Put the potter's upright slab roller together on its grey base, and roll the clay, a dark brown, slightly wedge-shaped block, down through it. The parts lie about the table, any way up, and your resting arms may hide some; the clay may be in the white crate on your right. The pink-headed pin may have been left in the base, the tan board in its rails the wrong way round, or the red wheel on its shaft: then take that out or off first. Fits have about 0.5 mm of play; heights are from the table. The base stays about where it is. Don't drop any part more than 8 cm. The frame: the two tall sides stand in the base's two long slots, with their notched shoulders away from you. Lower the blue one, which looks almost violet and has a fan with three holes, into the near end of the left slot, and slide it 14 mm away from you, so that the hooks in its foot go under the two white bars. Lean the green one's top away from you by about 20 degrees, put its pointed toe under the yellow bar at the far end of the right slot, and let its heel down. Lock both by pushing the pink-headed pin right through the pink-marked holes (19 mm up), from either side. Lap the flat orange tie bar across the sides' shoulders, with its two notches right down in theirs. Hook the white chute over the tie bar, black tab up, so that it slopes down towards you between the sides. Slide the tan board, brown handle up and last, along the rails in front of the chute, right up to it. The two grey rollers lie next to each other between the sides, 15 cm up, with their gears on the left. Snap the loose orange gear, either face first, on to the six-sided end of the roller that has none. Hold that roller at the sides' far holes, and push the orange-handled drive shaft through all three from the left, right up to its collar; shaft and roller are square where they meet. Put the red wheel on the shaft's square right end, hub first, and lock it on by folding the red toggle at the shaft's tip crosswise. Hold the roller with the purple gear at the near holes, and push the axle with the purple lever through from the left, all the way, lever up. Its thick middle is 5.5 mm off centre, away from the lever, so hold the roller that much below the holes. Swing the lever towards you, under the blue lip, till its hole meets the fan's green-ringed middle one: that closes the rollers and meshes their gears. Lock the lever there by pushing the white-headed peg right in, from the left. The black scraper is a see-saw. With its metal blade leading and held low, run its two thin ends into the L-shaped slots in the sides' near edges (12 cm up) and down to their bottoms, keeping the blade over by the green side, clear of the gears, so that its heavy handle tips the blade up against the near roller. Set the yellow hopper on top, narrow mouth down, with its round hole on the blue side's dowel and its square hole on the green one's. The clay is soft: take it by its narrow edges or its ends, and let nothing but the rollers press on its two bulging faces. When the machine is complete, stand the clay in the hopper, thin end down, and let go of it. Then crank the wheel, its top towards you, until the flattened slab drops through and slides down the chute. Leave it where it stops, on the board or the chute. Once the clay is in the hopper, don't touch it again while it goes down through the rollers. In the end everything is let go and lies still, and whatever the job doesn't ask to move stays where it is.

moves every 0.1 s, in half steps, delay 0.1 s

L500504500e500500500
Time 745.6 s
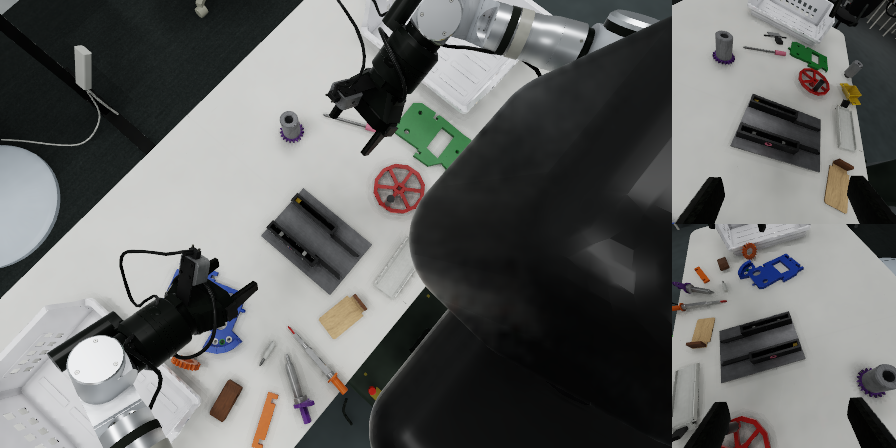C579 R505680331444567451441509580092e598628334 L452683263557557559582465455092e459632181

L500512497493498501500e503502500
L502526493486494502500e506506498
L502536490481490503500e510508496
L502548485476488503500e513512497
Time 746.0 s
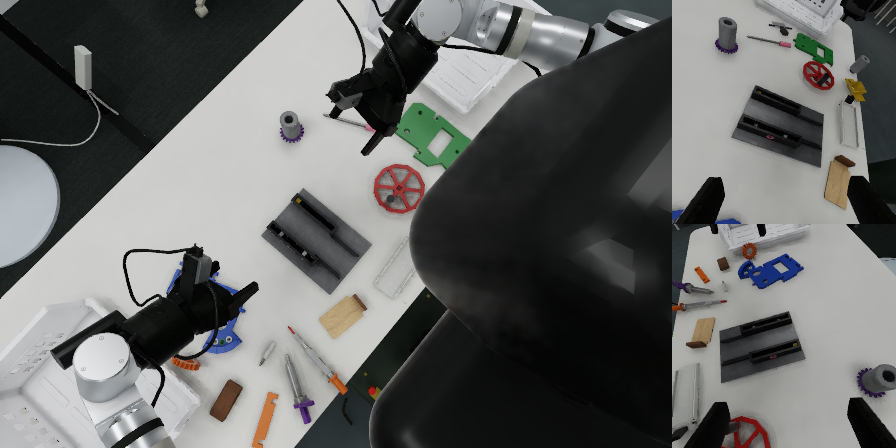C579 R505680331444567451441509580092e598628334 L452687263555562557584463460092e460632181

L501554483473484503500e514514498
L498560480470480505500e519516497
L496564477468478509500e522518494
L493562477470474511500e523518496
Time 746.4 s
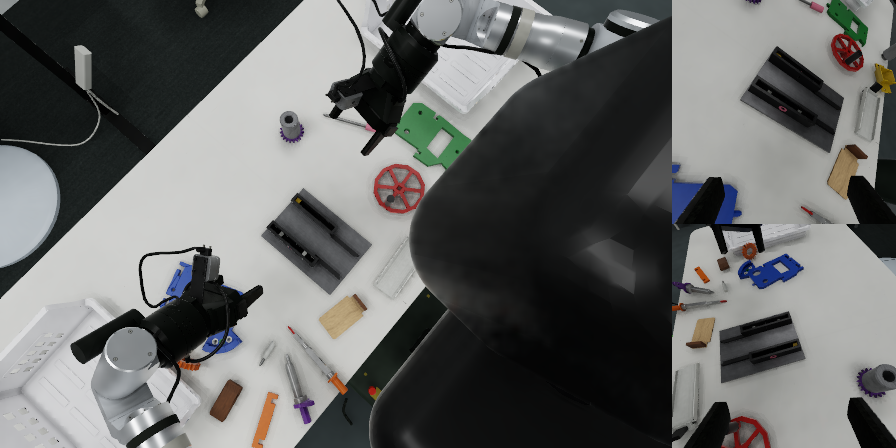C579 R505680331444567451441509580092e598628334 L451699258545575548589459481092e463635180

L487560477471470512500e524520494
L483558475472468514500e526520496
L479550479475466517500e527520497
L474544480476464518500e527518497
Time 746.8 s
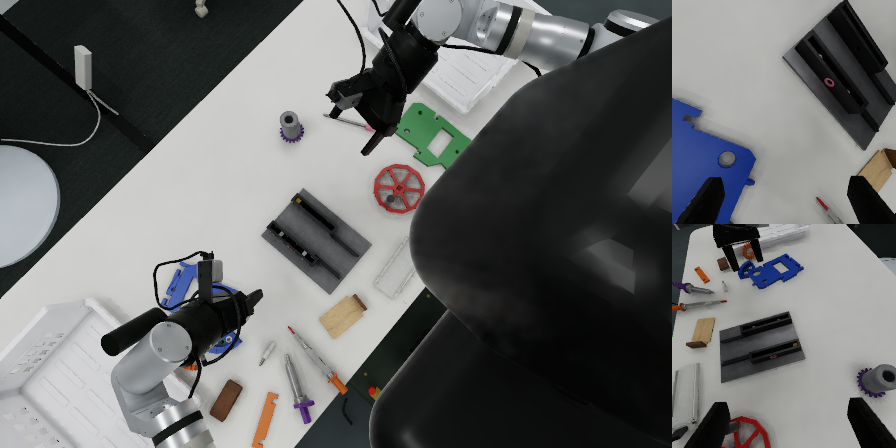C579 R505680331444567451441509580092e598628334 L447711253526589538594468511092e468639179

L471536483482462519500e529518496
L471530486487462522500e530518495
L470522487490464522500e529516493
L471514488493464522500e527514495
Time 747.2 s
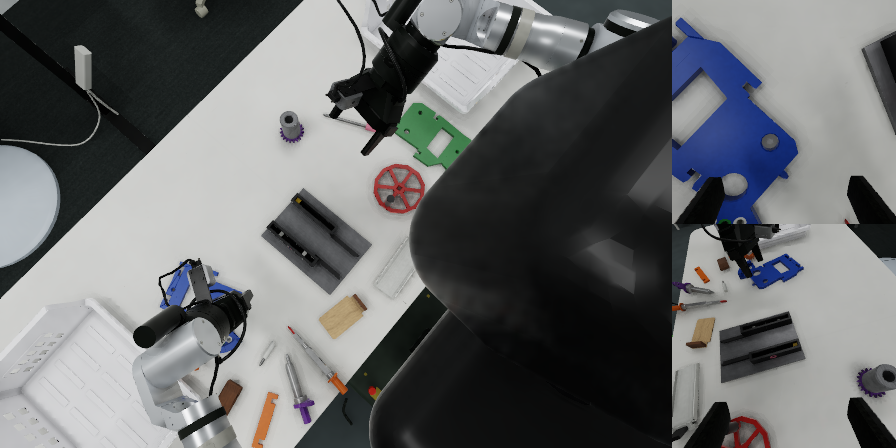C579 R505680331444567451441509580092e598628334 L439719249499596529589488544092e474643178

L471508491497466521500e527514495
L473502494502470520500e526512496
L473496494503472519500e524512497
L478494496503474516500e521510497
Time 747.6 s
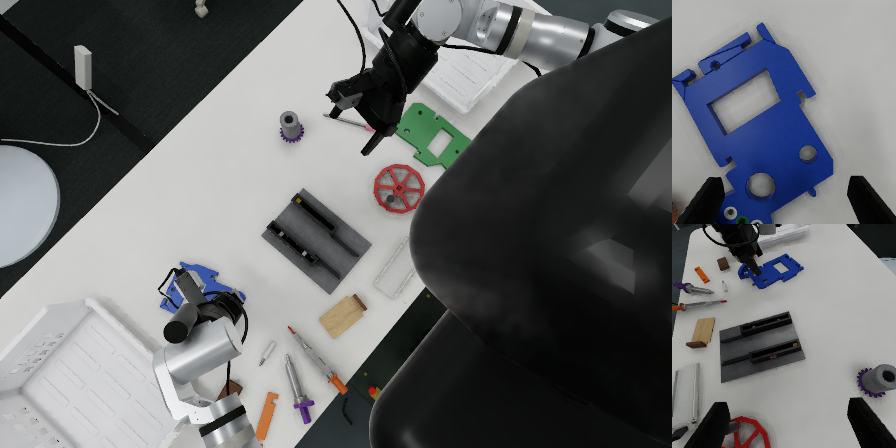C579 R505680331444567451441509580092e598628334 L432719247477594525577501564092e479645178

L482492498505478514500e517508498
L484492500503484513500e514506498
L490494498502488509500e511504498
L497496500504494504500e507502499
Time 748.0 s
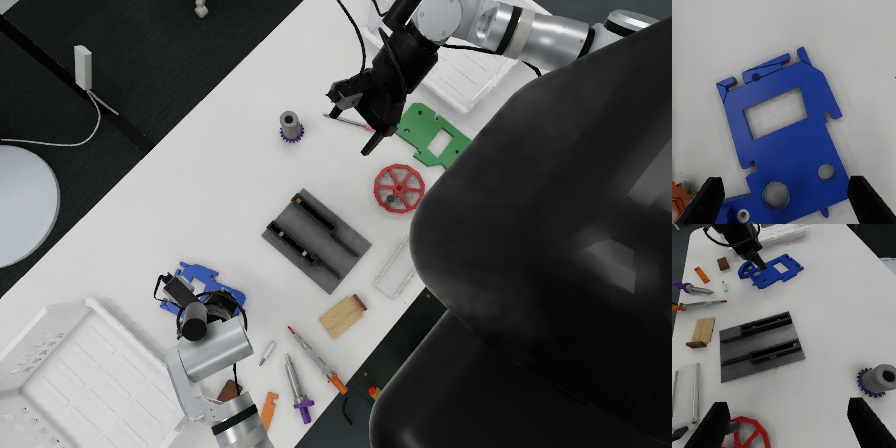C579 R505680331444567451441509580092e598628334 L428718247466591524567506574092e482647177

Le504502499
hold
hold
hold
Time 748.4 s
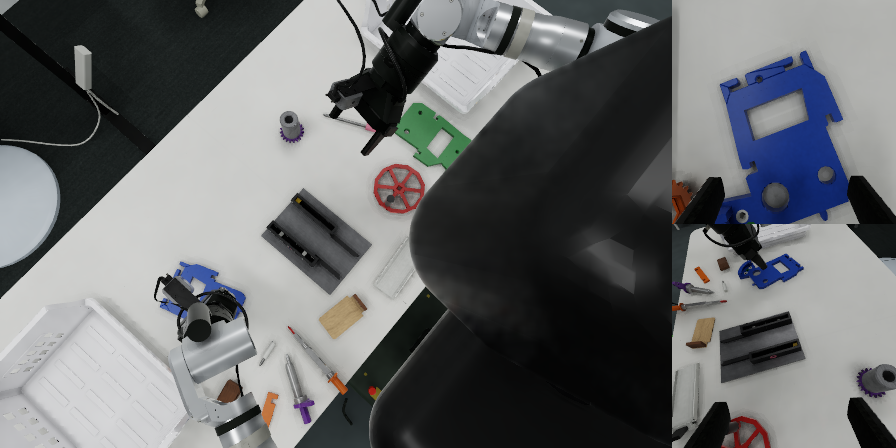C579 R505680331444567451441509580092e598628334 L428717247464590525566506575092e483647177

hold
L489504497503494503500e504502502
L471512488511480512500e517506498
L456522475517466519500e533510495
L459526466521464521500e540512494
L471524467522472518500e539510492
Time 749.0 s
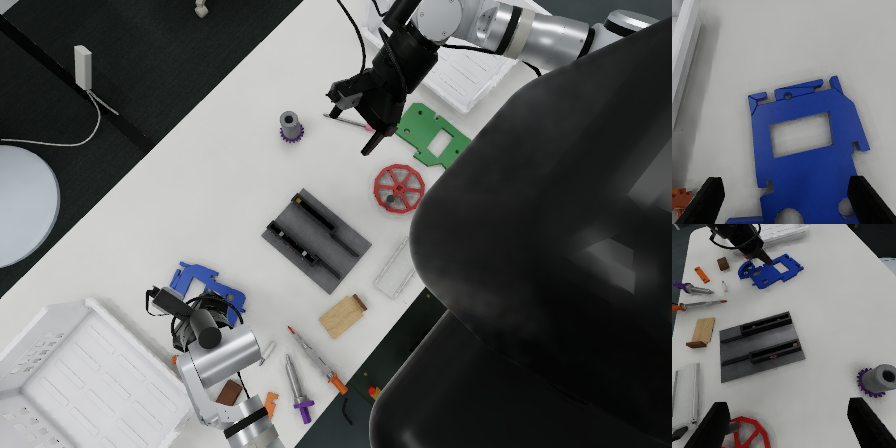C579 R505680331444567451441509580092e598628334 L421719245450583526552504585092e486648177

L487518477515484511500e527506495
L499510487505494503500e511502498
L500504497
hold
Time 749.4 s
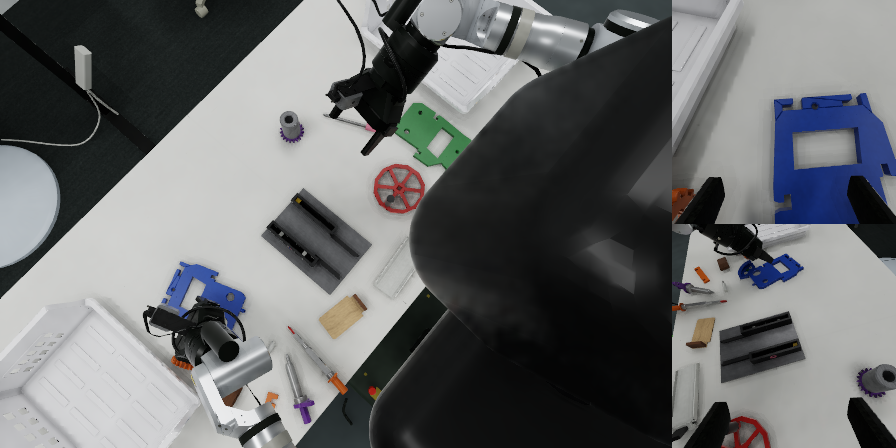C579 R505680331444567451441509580092e598628334 L418722241442576528543500590092e491650175

hold
hold
hold
L500498500500500500460
L500498500500500500460
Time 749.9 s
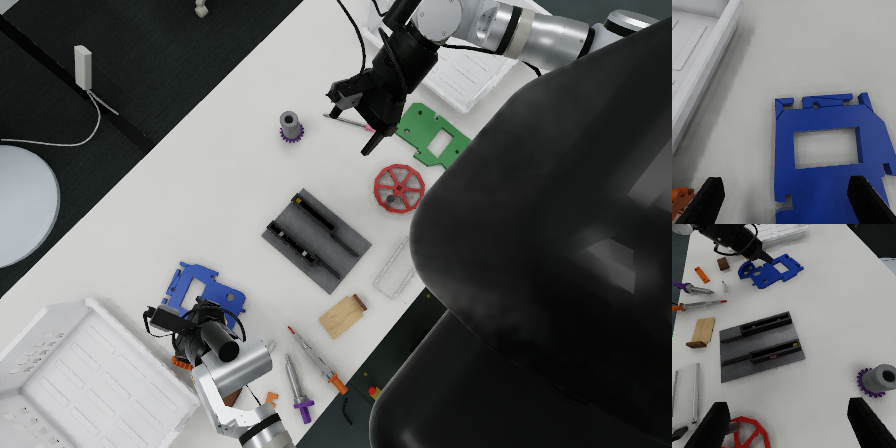C579 R505680331444567451441509580092e598628334 L418722241442577528543500590084e491650175

L500500500500500500463
L499500499499500499482
L500500500499500499493
hold
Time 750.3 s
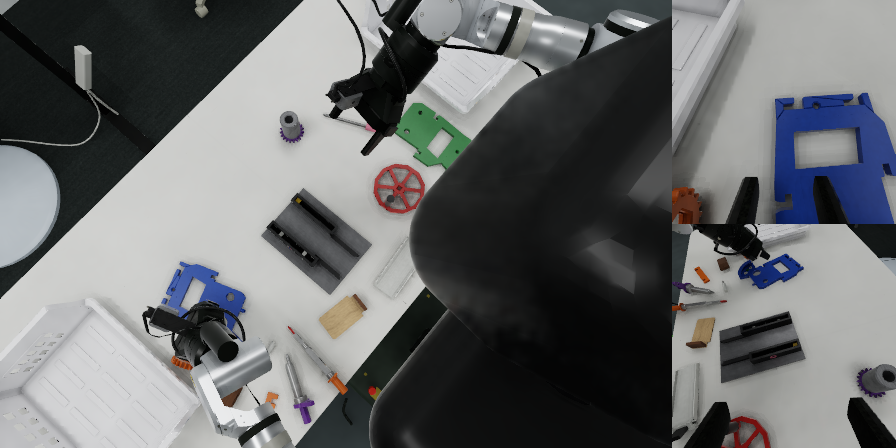C579 R505680331444567451441509580092e598628334 L418722241442577528542499591041e491649176

hold
hold
L494510502
L487520506
L484522509
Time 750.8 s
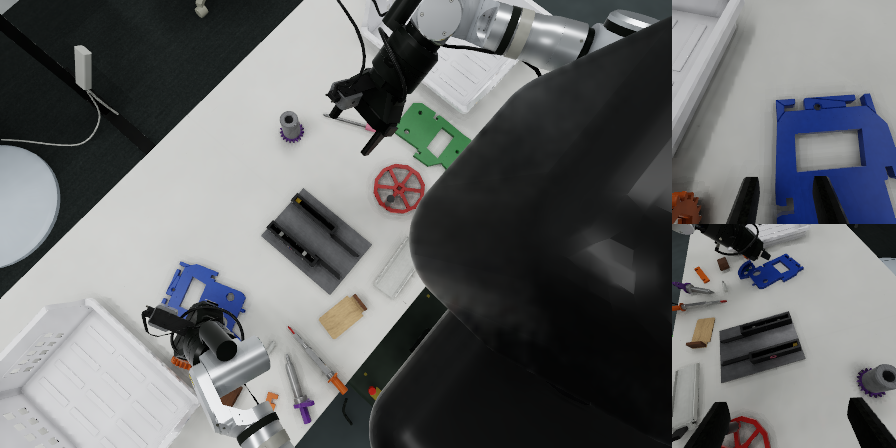C579 R505680331444567451441509580092e598628334 L417723241442577527543500590040e490650176

L490514509
L490514506
L487520509
L484522509
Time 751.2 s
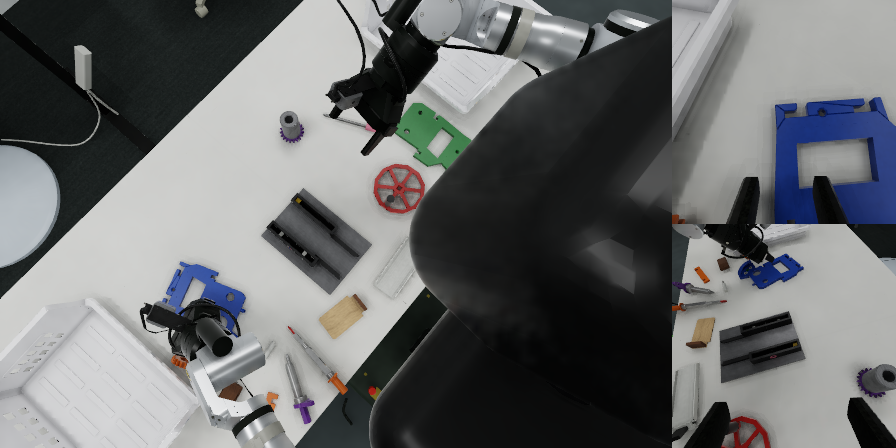C579 R505680331444567451441509580092e598628334 L414727242442577527543500590040e488650180

L484522512
L484522509
L493512507501498501460
L497502503501498501460
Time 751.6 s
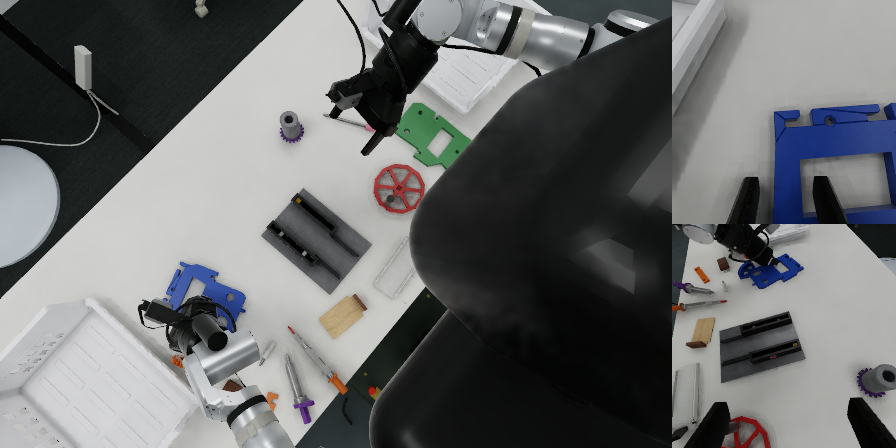C579 R505680331444567451441509580092e598628334 L411731244442577527543500591025e486650185

L501500501500500500475
L499500499500500500480
L499500499500498500480
L499500499500498500480
L500478500
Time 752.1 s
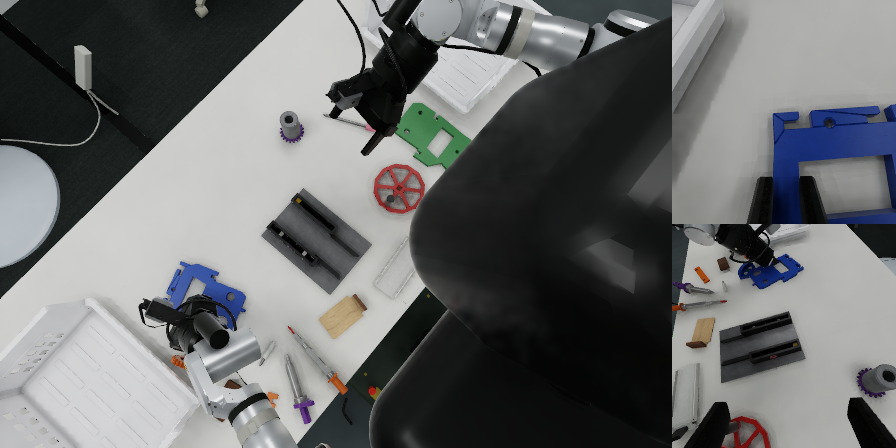C579 R505680331444567451441509580092e598628334 L411731244441576527542500591020e486650185

L500456500
L497420500
L499394499
L496430498
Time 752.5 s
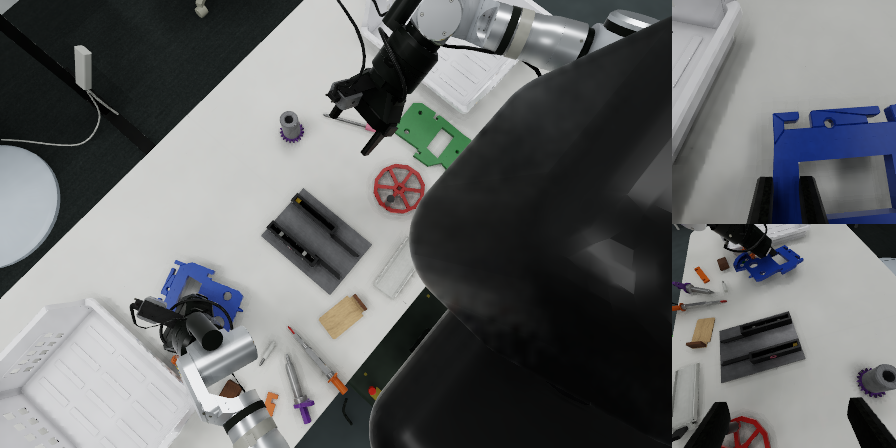C579 R505680331444567451441509580092e598628334 L411720244442577527542500591020e486649180

L496476498
L502502496
hold
hold
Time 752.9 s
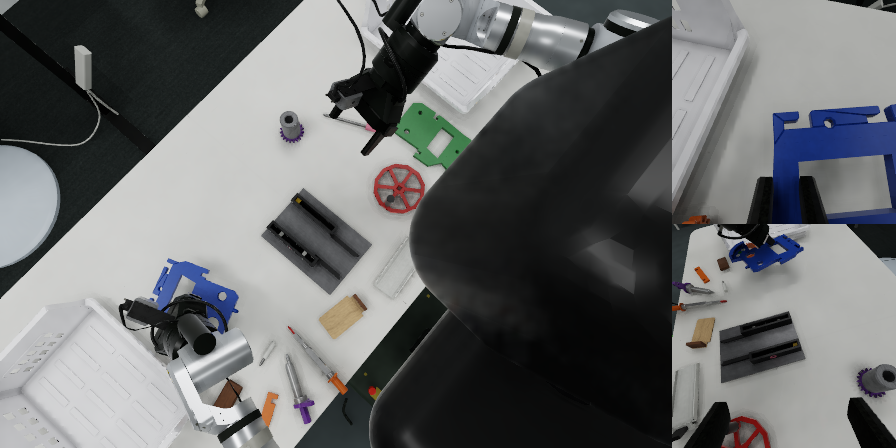C579 R505680331444567451441509580092e598628334 L411714244442577527542500591020e485648177

hold
L503500503503500497490e497498500
L514506506509494489490e497498500
L529512514514486480490e497500500
L546516521520480469490e499500501
L559516533526476460490e499500501
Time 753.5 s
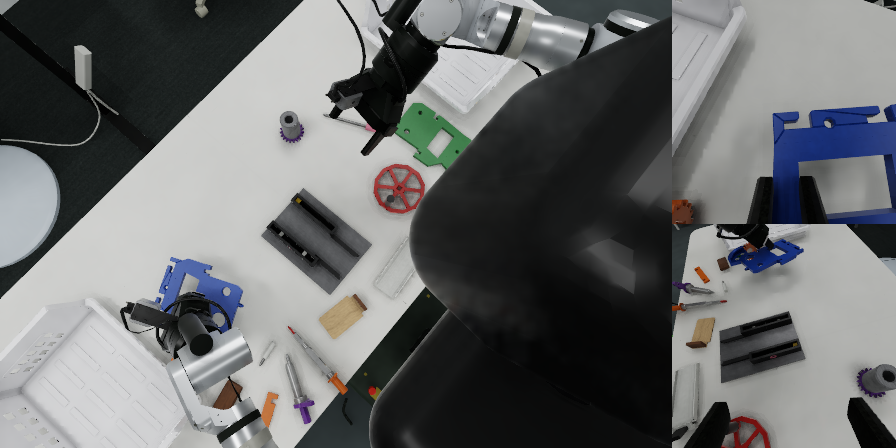C579 R505680331444567451441509580092e598628334 L416716246449581529534488593020e485648177

L571516538530472455490e499500501
L584514543529470448490e500500503
L595508547527468444490e498500504
L600498550526466439490e498500504
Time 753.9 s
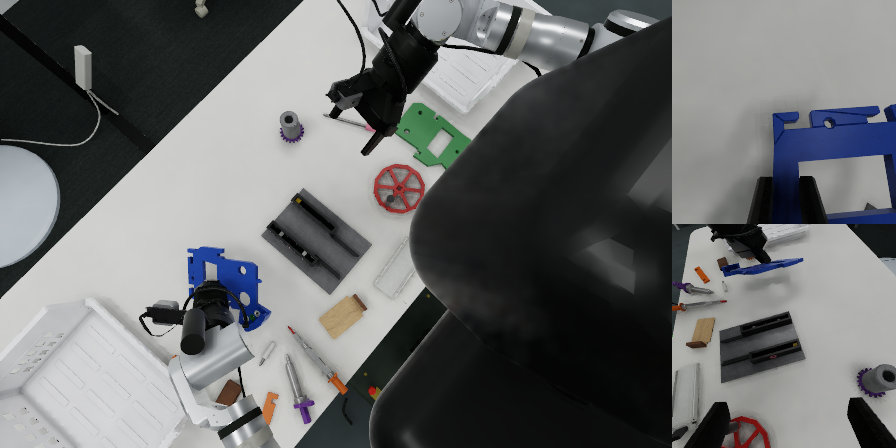C579 R505680331444567451441509580092e598628334 L432720254472588538503461592020e485648177

L606490550524468436490e498500504
L606480547519470435490e498500504
L605472546517472434490e498500504
L598466541512476438490e498500504
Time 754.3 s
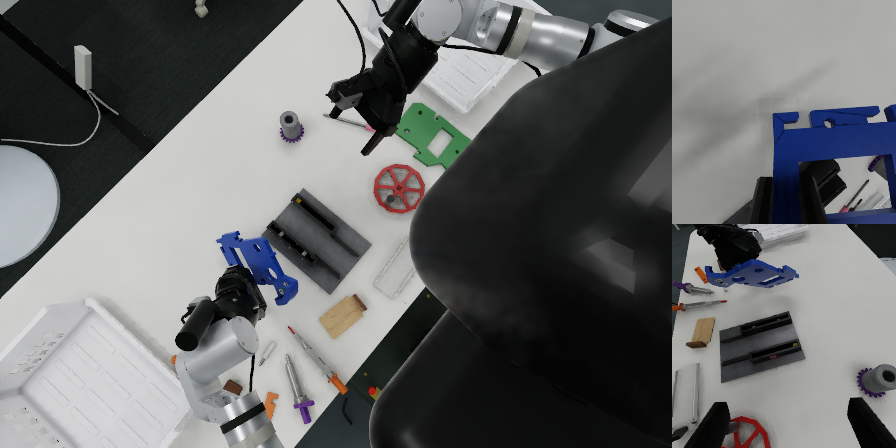C579 R505680331444567451441509580092e598628334 L454717264504587550460456580020e484648178

L587462535509480444490e498500504
L576462529507484451490e497500503
L561466521504488459490e499500501
L545472514502492469490e498500504
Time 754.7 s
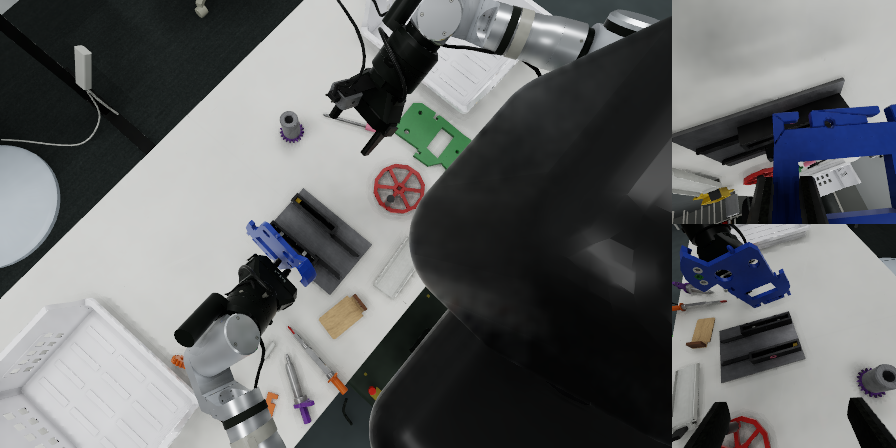C579 R505680331444567451441509580092e598628334 L473709271531575558432475569020e484648178

L525482510501496483490e500500503
L511492506500500494490e500500503
L505496503
L503498503
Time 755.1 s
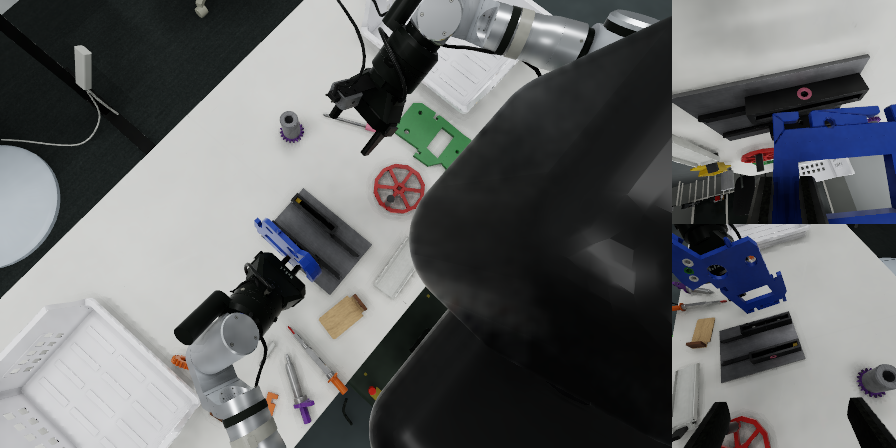C579 R505680331444567451441509580092e598628334 L476707272536573558430480568020e484648179

L503498503
hold
L504498502
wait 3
L515508505501496489490e502502506
L540518515502490469490e505506514
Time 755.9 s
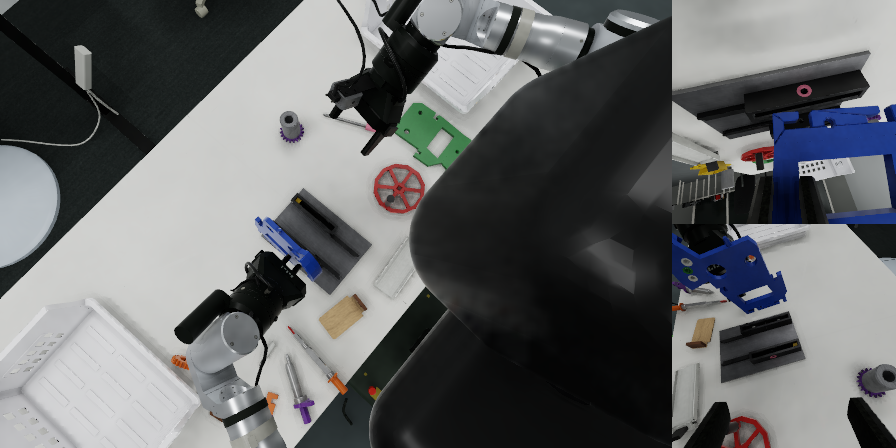C579 R505680331444567451441509580092e598628334 L477706272537572559429481568020e484648179

L543520515501490465490e504508520
L521510508501496483490e502504511
L501502504
hold
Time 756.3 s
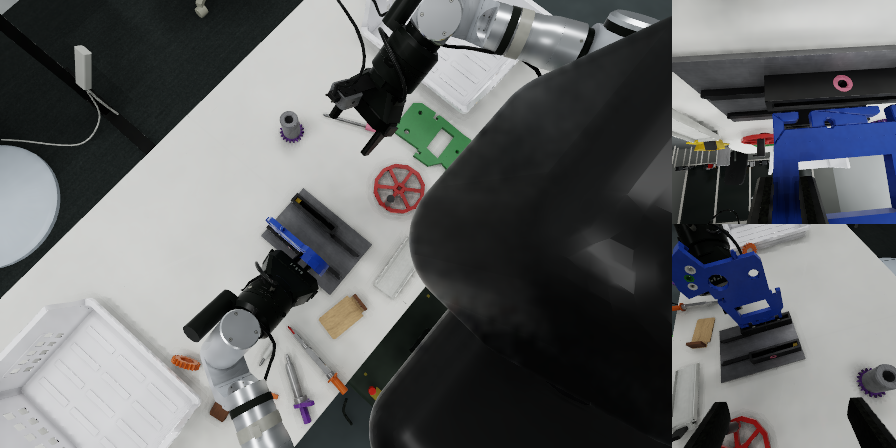C579 R505680331444567451441509580092e598628334 L483709274546564561424493564020e485649181

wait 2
L499504501
L500506500
L500508500
L500508500
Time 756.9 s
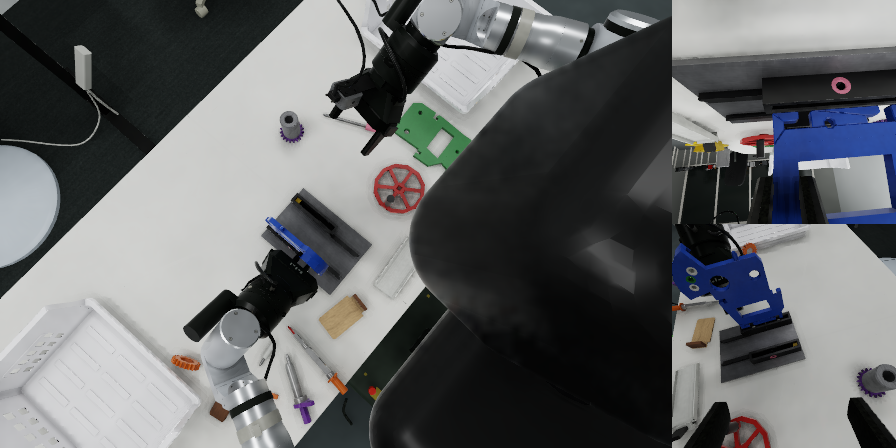C579 R505680331444567451441509580092e598628334 L483710274546565561424493564020e485649182

L499506501
L499504501
L499506501
L500508500
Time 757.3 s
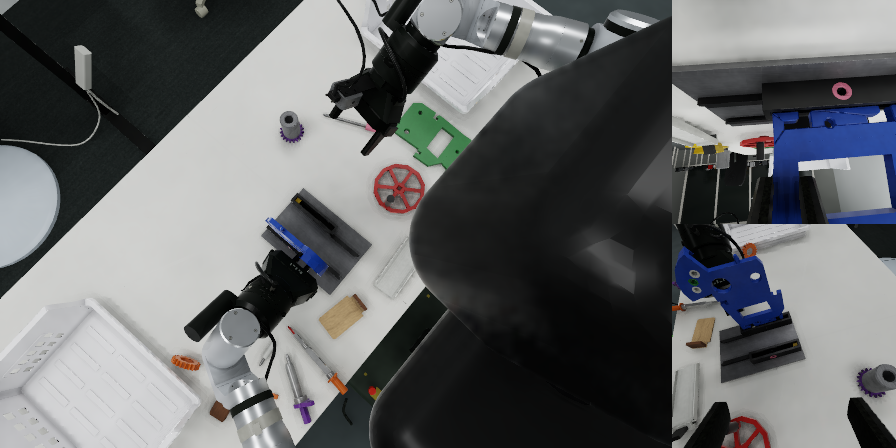C579 R505680331444567451441509580092e598628334 L483711274546565561424493564020e485650182

L500508500
L500506500
L499506501
L499508501
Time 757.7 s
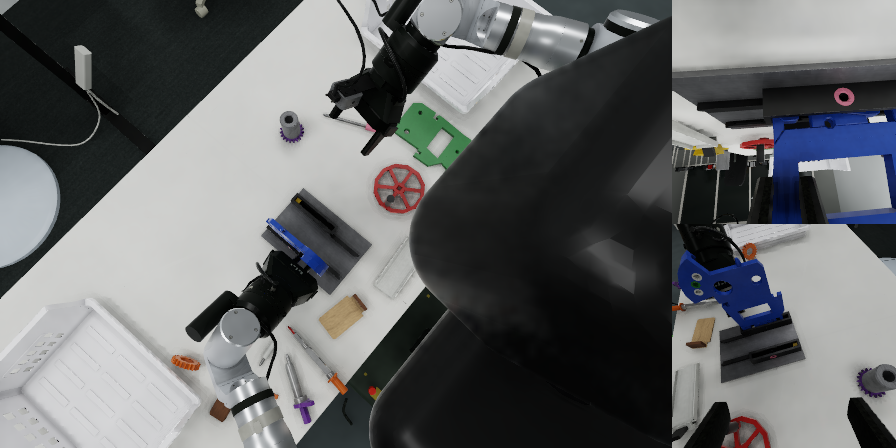C579 R505680331444567451441509580092e598628334 L483713274546564561424493564020e485650183

L500508500
L500508500
L500506500
L500506500
